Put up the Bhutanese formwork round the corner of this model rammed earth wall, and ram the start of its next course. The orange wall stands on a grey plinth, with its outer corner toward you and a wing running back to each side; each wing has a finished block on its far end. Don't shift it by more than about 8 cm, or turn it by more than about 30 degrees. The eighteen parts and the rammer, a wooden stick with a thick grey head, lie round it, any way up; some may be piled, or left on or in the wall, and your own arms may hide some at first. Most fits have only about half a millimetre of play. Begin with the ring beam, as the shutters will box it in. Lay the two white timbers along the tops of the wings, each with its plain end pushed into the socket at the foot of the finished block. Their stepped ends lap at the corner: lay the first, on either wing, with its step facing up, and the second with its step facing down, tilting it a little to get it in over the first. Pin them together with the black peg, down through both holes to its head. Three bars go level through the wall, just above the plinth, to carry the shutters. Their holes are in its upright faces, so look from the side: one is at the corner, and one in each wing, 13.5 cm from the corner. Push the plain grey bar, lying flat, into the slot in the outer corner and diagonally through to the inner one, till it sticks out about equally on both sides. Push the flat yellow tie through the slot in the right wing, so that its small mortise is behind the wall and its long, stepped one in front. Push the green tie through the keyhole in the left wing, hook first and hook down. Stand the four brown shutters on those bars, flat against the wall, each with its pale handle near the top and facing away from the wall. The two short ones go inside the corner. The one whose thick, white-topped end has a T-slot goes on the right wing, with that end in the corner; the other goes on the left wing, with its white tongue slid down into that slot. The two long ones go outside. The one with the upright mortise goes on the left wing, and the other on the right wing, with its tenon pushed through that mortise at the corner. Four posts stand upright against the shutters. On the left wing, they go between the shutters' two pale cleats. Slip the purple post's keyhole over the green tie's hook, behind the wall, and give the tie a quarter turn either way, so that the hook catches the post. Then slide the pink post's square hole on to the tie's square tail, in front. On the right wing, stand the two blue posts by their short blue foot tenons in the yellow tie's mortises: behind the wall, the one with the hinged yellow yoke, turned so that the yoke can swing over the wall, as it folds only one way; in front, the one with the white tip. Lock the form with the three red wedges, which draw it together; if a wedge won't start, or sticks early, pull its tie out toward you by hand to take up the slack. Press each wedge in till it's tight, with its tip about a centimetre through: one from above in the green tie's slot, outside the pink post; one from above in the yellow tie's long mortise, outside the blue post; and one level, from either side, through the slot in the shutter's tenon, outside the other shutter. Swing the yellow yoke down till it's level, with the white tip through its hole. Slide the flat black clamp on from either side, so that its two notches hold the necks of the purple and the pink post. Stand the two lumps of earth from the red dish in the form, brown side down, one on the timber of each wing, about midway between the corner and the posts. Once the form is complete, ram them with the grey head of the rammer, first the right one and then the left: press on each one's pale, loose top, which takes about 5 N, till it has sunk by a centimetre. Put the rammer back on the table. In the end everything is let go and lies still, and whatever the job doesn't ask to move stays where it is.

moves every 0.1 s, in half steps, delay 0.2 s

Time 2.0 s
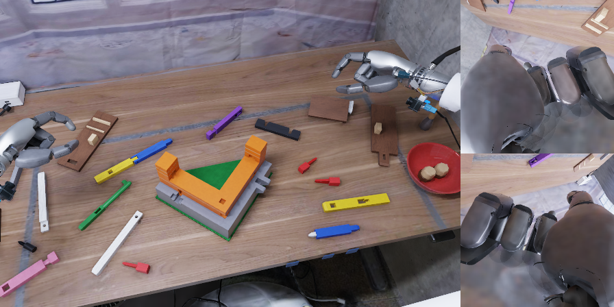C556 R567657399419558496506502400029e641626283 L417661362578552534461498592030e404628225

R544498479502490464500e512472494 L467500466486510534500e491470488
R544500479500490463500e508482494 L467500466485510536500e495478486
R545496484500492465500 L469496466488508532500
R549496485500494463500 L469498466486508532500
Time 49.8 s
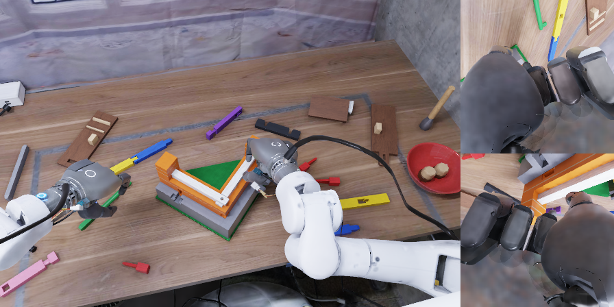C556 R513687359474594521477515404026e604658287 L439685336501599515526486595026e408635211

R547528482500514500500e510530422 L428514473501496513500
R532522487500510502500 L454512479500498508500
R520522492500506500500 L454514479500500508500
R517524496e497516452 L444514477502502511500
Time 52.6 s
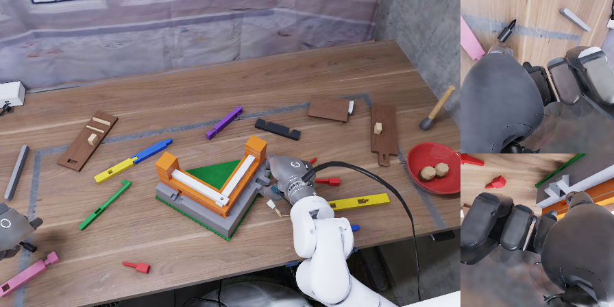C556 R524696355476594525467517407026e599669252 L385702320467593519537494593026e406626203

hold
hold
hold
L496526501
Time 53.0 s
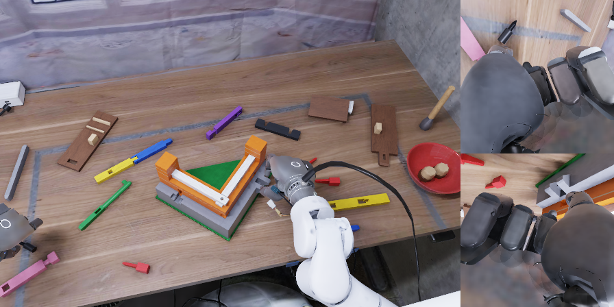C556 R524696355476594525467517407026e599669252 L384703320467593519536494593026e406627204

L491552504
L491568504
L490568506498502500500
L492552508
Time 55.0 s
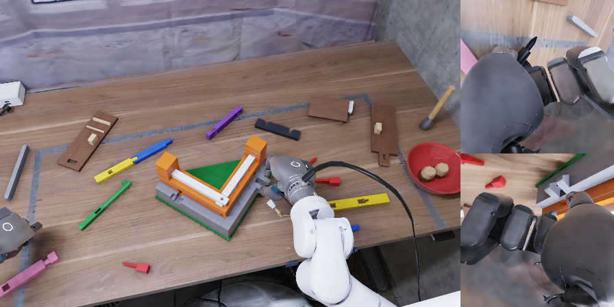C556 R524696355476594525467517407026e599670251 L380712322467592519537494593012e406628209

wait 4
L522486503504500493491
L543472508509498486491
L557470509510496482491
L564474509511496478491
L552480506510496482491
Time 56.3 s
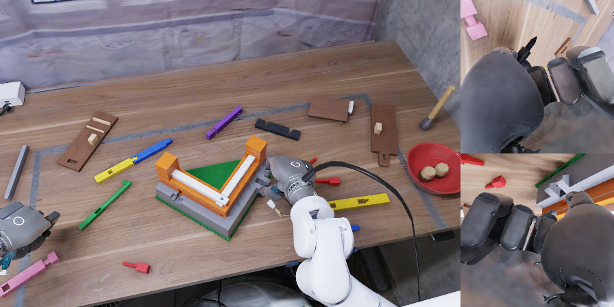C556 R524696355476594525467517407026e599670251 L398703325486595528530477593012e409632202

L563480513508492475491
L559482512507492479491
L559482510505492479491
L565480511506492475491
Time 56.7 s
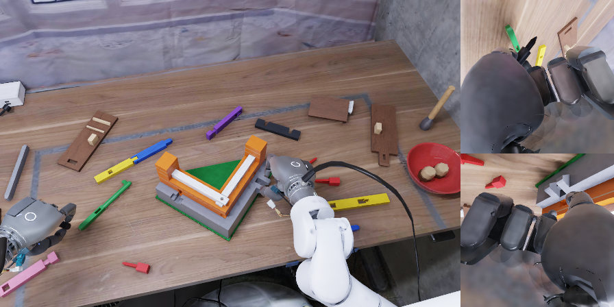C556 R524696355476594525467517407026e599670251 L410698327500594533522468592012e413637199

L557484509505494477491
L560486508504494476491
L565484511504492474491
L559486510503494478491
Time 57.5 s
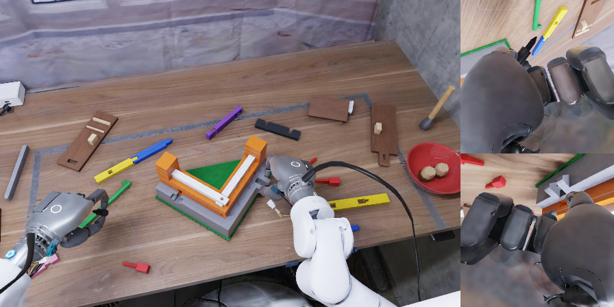C556 R524696355476594525467517407026e599670251 L434691332527588540499459591012e423646195

L567482514500492473491
L559486512499494477491
L559486512497496477491e521516499
L564482515496494472491
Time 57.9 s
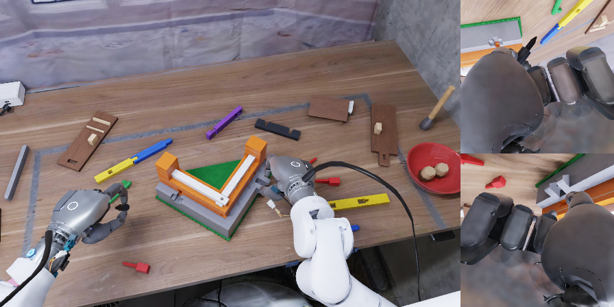C556 R524696355476594525467517407026e599670251 L446688334540582540488461591012e428650194

L557486511497496477491
L559486512497496477491
L564484515494494472491
L559484512495496476491
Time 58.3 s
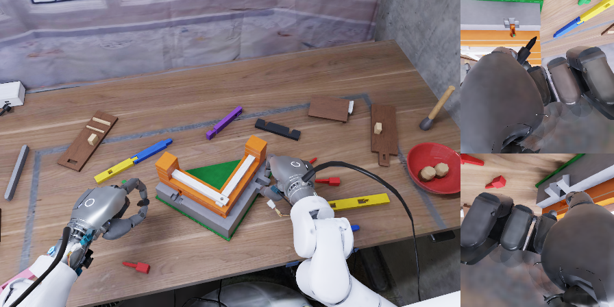C556 R524696355476594525467517407026e599670251 L457685336552576540479466592012e433654194

L559486512495496476491
L564484515494496472491
L555488511495498478491
L556488513493498478491
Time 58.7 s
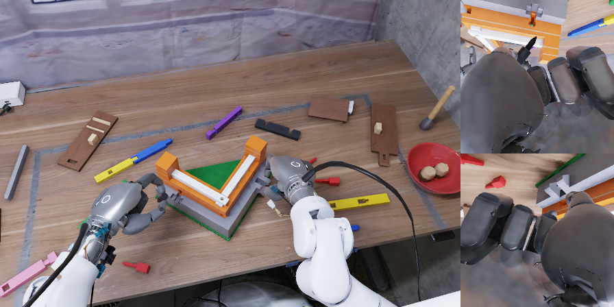C556 R524696355476594525467517407026e599670251 L468683338563567539470475592012e439658195

L564488515490498471491
L557488511495500478491
L555490513493500478491
L558492514490500473491
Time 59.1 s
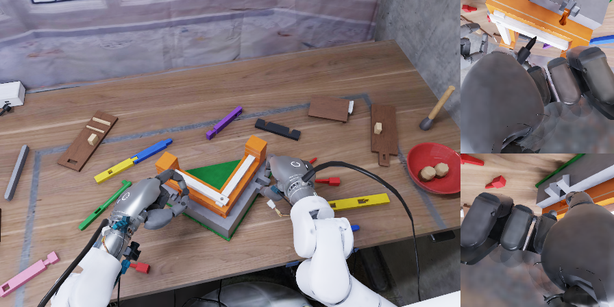C556 R524696355476594525467517407026e599670251 L479681340573558536466486593012e445662197

L553492512493500478491
L542498512493500484491
L537502511493500484491e511508515
L535502508495502485491
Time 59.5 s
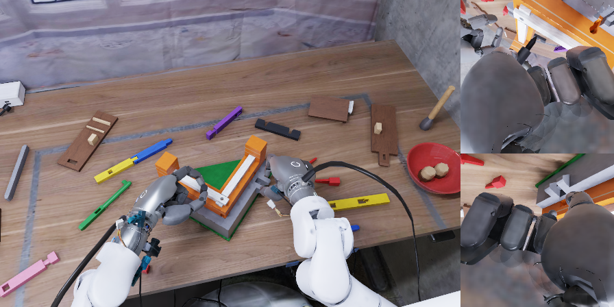C556 R524696355476594525467517407026e599670251 L489681341581548533464497593012e450664199

L525506508496502491491
L517510506496500493491
L513510505497500493491
L511512505
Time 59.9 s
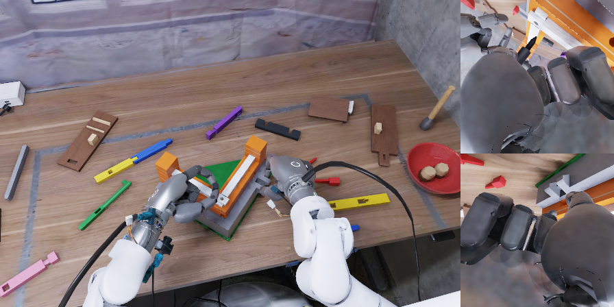C556 R524696355476594525467517407026e599670251 L495681343585542530465503594012e452666201

L511512505499500496491
L511512505497500495491
L509512504
L505506503
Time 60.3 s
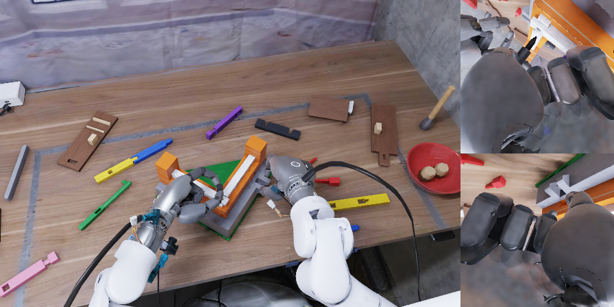C556 R524696355476594525467517407026e599670251 L497683343587540530465506594012e453666202

L503502503
hold
hold
hold
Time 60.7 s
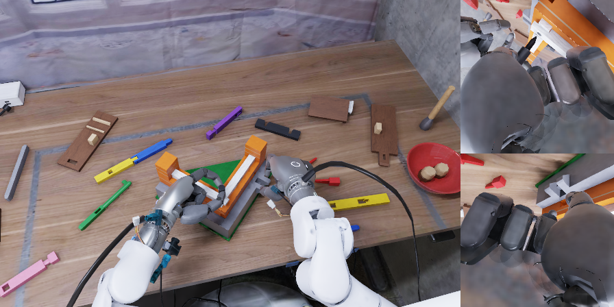C556 R524696355476594525467517407026e599670251 L498685343587539529466507594012e454666202

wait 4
L498502500501502496491
L496504499501504496491
L494510501
L496514499500502498491
L499518498
L500520500
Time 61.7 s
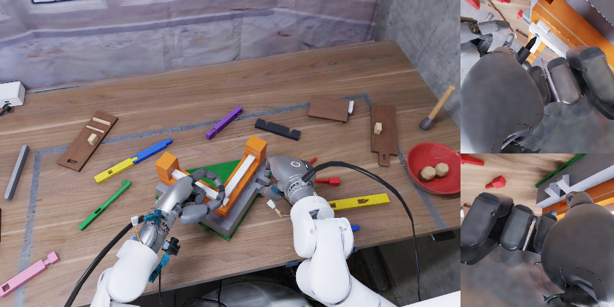C556 R524696355476594525467517407026e599670251 L498686343588537528467507594012e453667203

L500510500
L500508498
L500510498
L500512498
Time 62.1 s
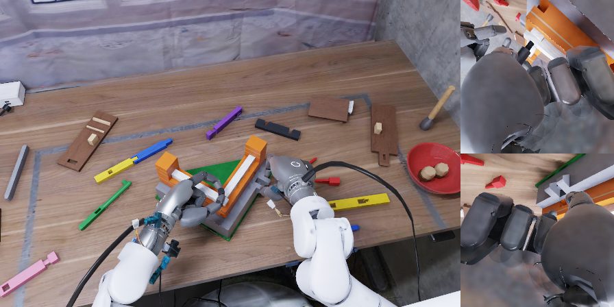C556 R524696355476594525467517407026e599670251 L498689343589537528467507594012e453667204

L500514500
L502514500
L500512500
L500504498
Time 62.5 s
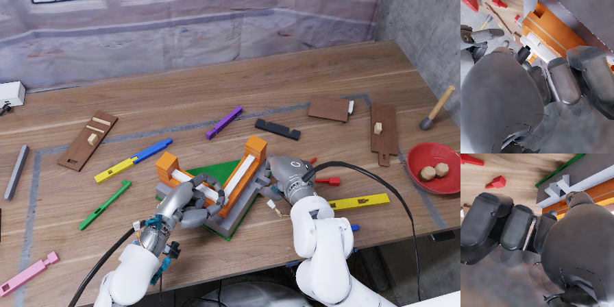C556 R524696355476594525467517407026e599670251 L498691343589537528467507594012e453667204

hold
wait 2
L500502498500500500514
L500502498500500500509
hold
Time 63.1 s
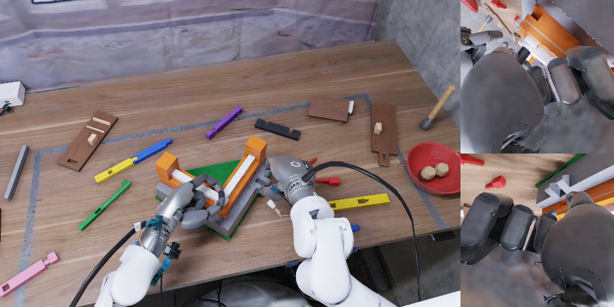C556 R524696355476594525467517407026e599670251 L498692343589537528467507594012e453667204

hold
hold
hold
L499502498500500500516
L495502497500500500516
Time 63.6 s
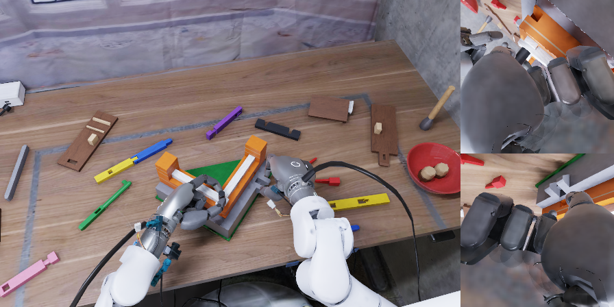C556 R524696355476594525467517407026e599670251 L498692343589537528467507594017e453667204

L485498494500500500508
L475492494
L469488493
L471486493
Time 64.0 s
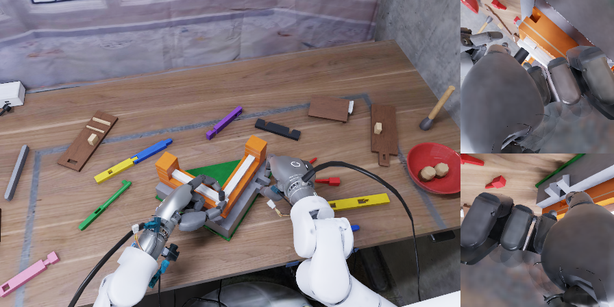C556 R524696355476594525467517407026e599670251 L496692342589537528468507594031e452666204

L475488494
L484492496
L488492497
L489490495
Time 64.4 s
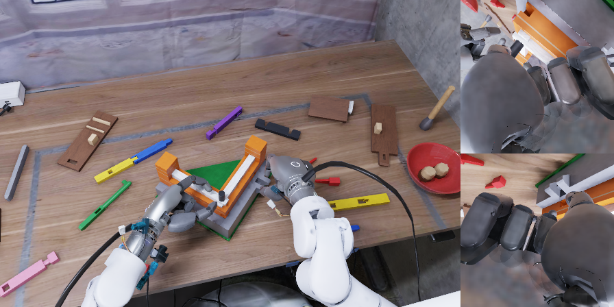C556 R524696355476594525467517407026e599670251 L491691341589537528467507594031e450665202

L484490496
L484490496
L486492497
L490492498
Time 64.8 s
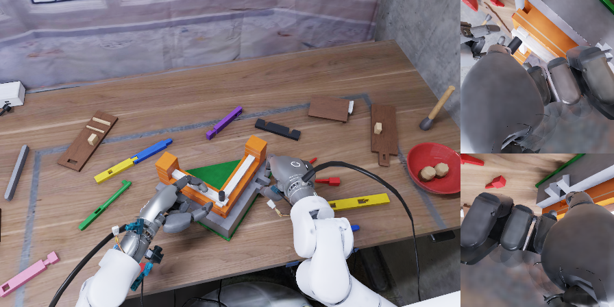C556 R524696355476594525467517407026e599670251 L489689340589537528467507594031e449665202

L494494499
L498496500
hold
hold
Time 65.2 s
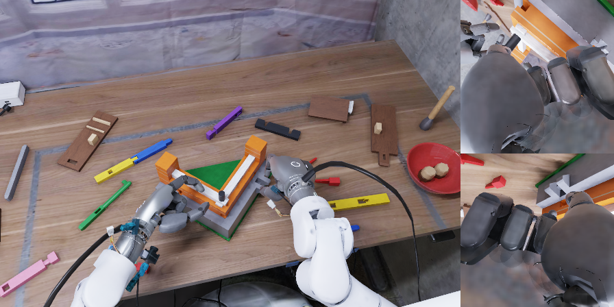C556 R524696355476594525467517407026e599670252 L487689340589537528467507594031e449664201

R488480491499494498500 L477498503495496503500
R475458484499486498500 L455498506490490508500
R459446480502478500500 L435504507489486512491
R454454477500476500500 L431512506489486514491
R460468476498478500500 L439514504489488512500
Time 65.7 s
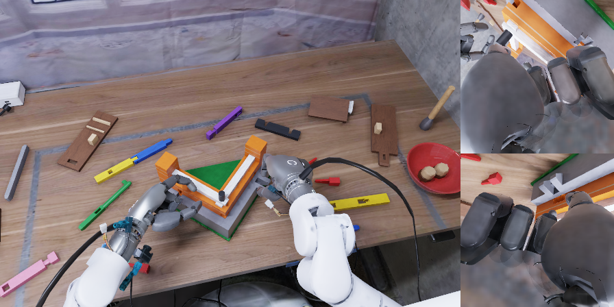C556 R520692353476594523473516405025e599669254 L481689341586541530463510592030e448664200

R460468478500478502500 L442512503489488512500
R457470473500476502500 L434514503489486514500
R453470473500476502500 L430514502491484514500
R453474473500474502500 L430512500491484514500
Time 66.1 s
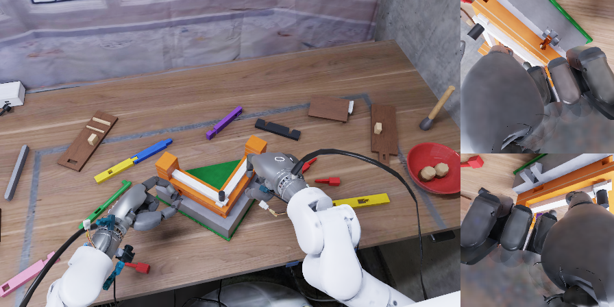C556 R512686348472595517489514402025e601668258 L469692342579551534454514587025e445663199

R451476472499474504500 L428512500491486514500
R455478473501476504500 L428510500491486514500
R455478473501476504500 L427508497491486514500
R453482473499476504500 L429504498492486515500
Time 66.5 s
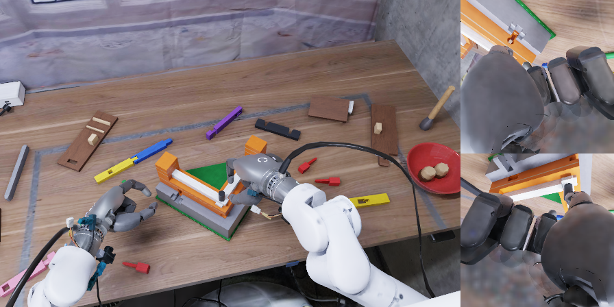C556 R502682341468594510507513401025e603668262 L454695341570561537443515581025e443661198

R455482475499476506500 L429504498492486515500
R455484475500476508500 L429504496492484515500e476486498
R455488475500476508500 L427502495492484517500e473486500
R455490473498478508500 L430500494494486517500
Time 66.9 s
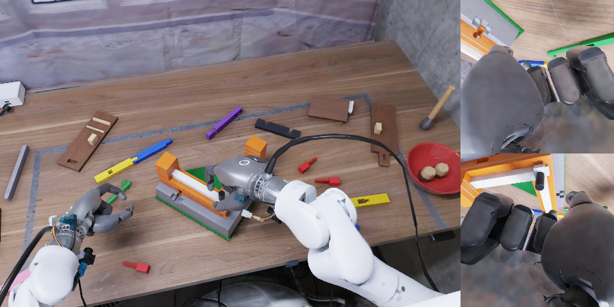C556 R492679335463593503524512404025e603667265 L440697341559570540434514573025e440660198

R456496475496478507500 L430500494494488517500
R453498475498478510500 L428502493494486517500
R454500477498478510500 L430500492494486517500
R450504470495478511500 L435502495494486517500
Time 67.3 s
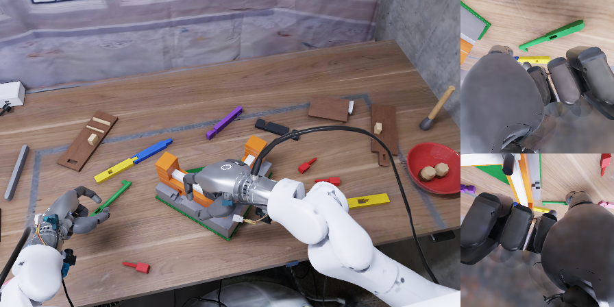C556 R482677329457590495539513409025e603666268 L426698339546579541425509566025e436658198

R443506470495476513500 L435504497496486518500
R455506475495480511500 L453506499497490512500
R458512478495482513500 L471518501498494508500
R449516472494480515500 L482526506499496506500
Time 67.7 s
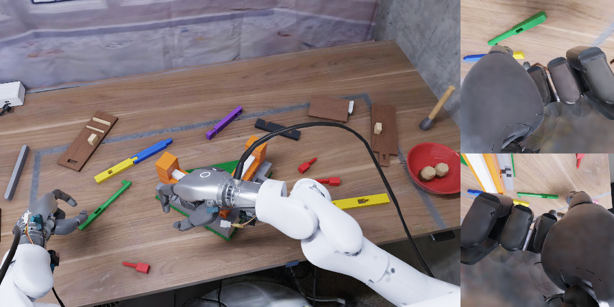C556 R471678322451586484552514416025e602666270 L413699337532585542419502558025e434657199

R456520475495484511500 L488526506499496504500
R462522479495486511500 L495514505
R466522480495488511500 L500504502
R473524483496490507500
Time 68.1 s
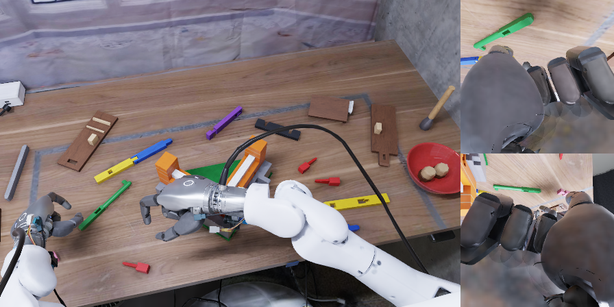C556 R462680317445580475561518423025e599666272 L409703338528586542417500556025e434657200

R478518487497492505500
R485510492497496503500
R491512496497498503500
R493514494
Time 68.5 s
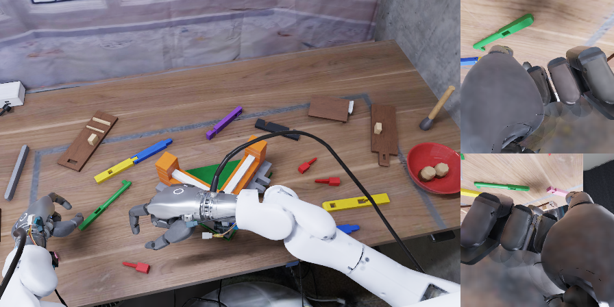C556 R457684314443576470565519426025e597666273 L409703338528586542417500555025e434657201

R493518494500496502500
R493514494
R495514497
R493512496500498502500
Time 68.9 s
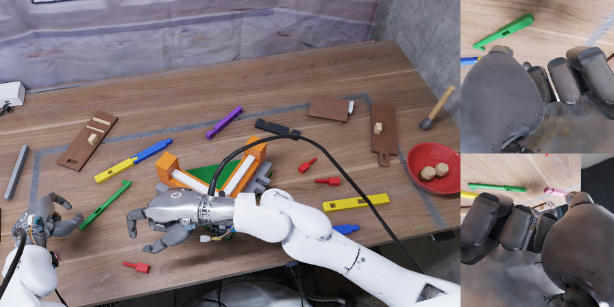C556 R456686312442575468566520427025e597667273 L409703338528586542417500555025e434657201

R495510497
R498506500
hold
hold
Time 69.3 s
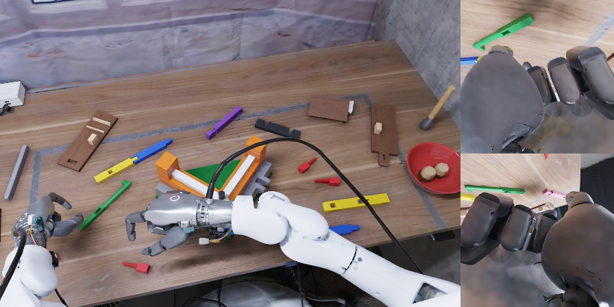C556 R455688312442574467566520428025e596667273 L409703338528586543417500555025e434658201

hold
L504526507
L509552512
L517568514
L517568516496502499500
L515554514
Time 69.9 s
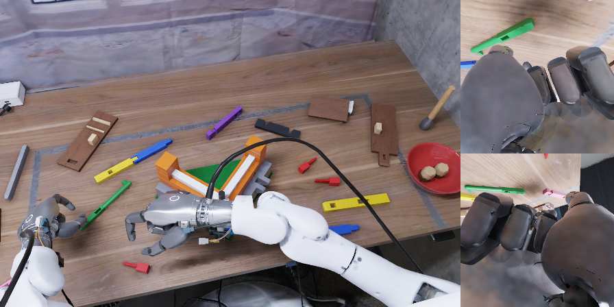C556 R455688312442574467566520428025e596667273 L410709340527586543416499555025e435659202

L511542513
L508534510
L508532508
L504518507500500498489
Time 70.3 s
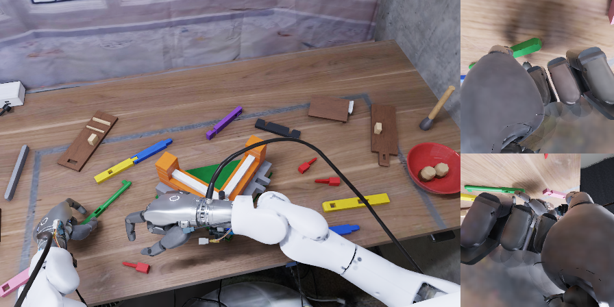C556 R455688312442574467566520428025e596667273 L412719342528587542417500556025e437661206

L504508507500500498489
L501502502500500500485
L504502499500500500488
L502478499500500500492
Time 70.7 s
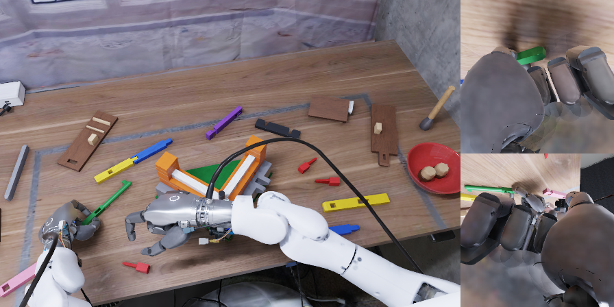C556 R455688312442574467566520428025e596667273 L413722344528586542417500556012e438662207

L502456499500500500492
L498440500502500500492
L496440499
L498466500
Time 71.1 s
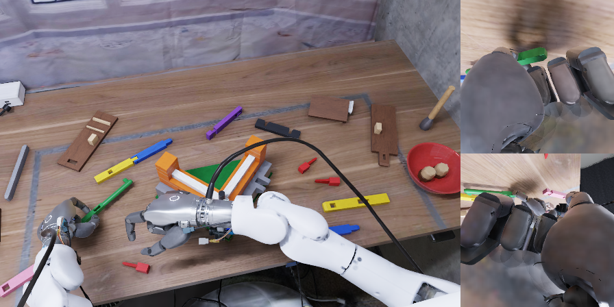C556 R455688312442574467566520428025e596667273 L414717344528586542417501555011e438662207

L498486500
hold
hold
hold
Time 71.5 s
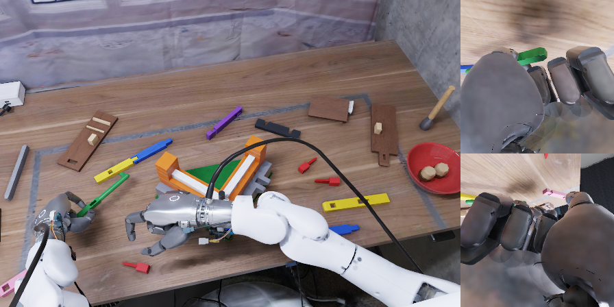C556 R455688312442574467566520428025e596667273 L413711344528586542417500555011e436660206

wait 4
L506482493496502493492
L511462486491504486492
L510448484488506481492
L511450480485506476492
L511454478481506475492
L511458480481506475492
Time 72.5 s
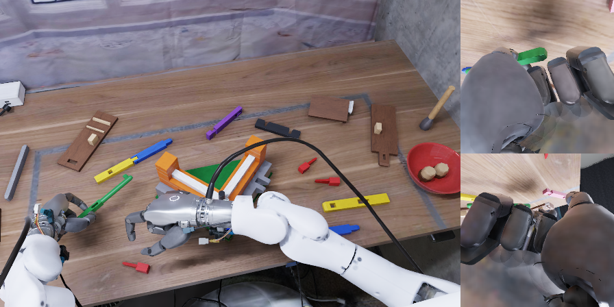C556 R455688312442574467566520428025e596667273 L417706339541585533420516558011e432658207

L513460480480506473492
L513464480477506474492
L510470482477504476492
L512474482477502476492
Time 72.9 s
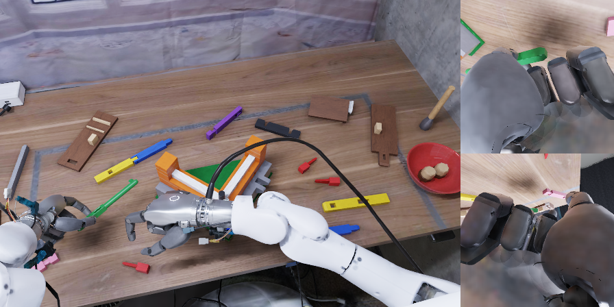C556 R455688312442574467566520428025e596667273 L422700333560578517429542557011e425654211

L515480481475502476492
L519484482473502475492e450450540
L518488484473500475492e448444537
L509492479472498479492
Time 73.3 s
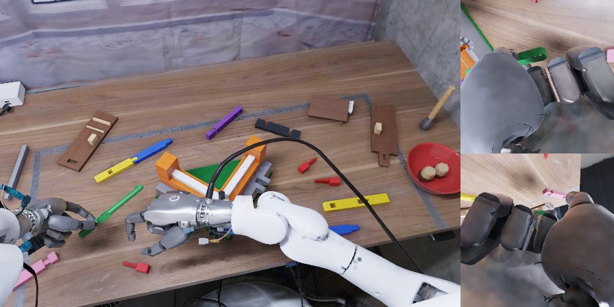C556 R455688312442574467566520428025e596667273 L428696328575567501441565548011e417648218

L513494480472496479492
L521496482472494477492
L524500485473494475492e475462537
L524506485473492475492e475460535
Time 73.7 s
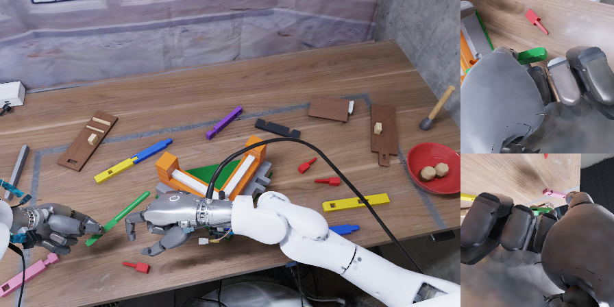C556 R455688312442574467566520428025e596667273 L432695322585551491454583532011e410640225

L513512487472490479492
L521514489472488477492
L531518491475488476492
L536524494475486474492e501498529
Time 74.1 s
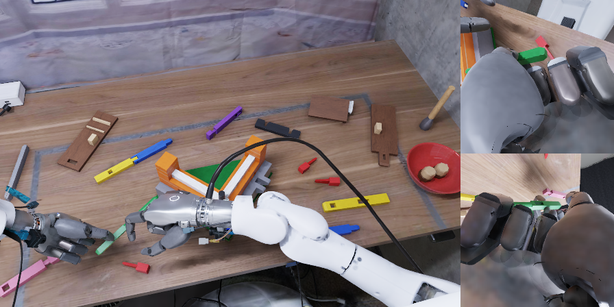C556 R455688312442574467566520428025e596667273 L438696318594532487469594512011e407636232

L534528502481486477492e502500527
L519532507487490487492
L518524510491492488492
L517514506494494490492
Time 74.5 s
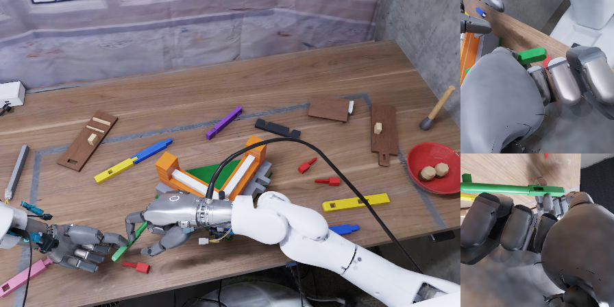C556 R455688312442574467566520428025e596667273 L445701317599514492485599495011e408636237

L512512509497496495492e497490514
L510512511e492484517
L498516510498500501492
L502510511
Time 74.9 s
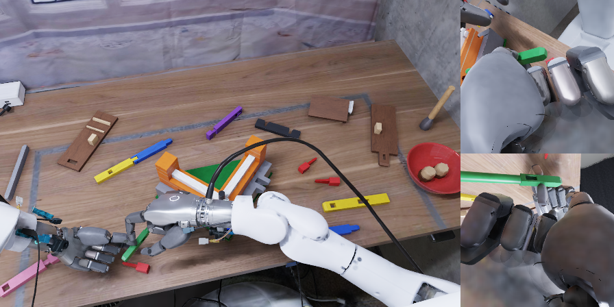C556 R455688312442574467566520428025e596667273 L449704318600508496492599491011e409637239

L507510512499498498492
L508510510e496490516
L506510510e492484515
L495508505
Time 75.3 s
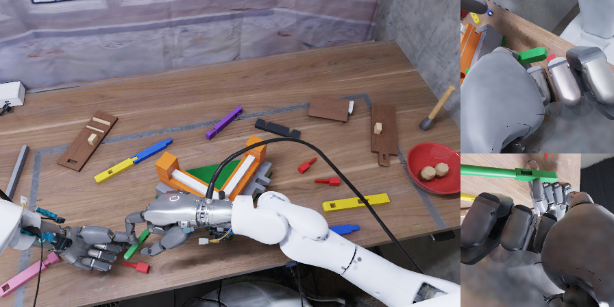C556 R455688312442574467566520428025e596667273 L450706320600506496493599490011e409637242

L495502505
hold
hold
L502500509501498502492
